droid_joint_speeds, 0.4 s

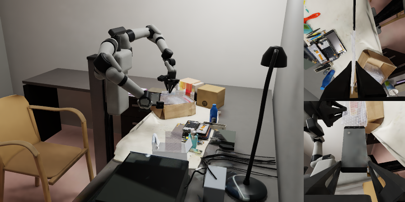R joints -69 65 -95 -103 101 52 -61, 215 -78 235, -32 94 -12, -7 -15 -99, 72. L joints -90 65 -93 -126 11 18 -61, 306 115 240, -8 -16 -98, -89 46 -1, 10. Camera 832 -1654 846, -32 88 -34, 94 34 0

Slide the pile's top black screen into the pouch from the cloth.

[0.01, -0.05, 0.01, 0.01, 0.06, -0.01, 0.06, 0.65, 0.00, 0.00, 0.00, 0.00, 0.00, 0.00, 0.00, 1.00]
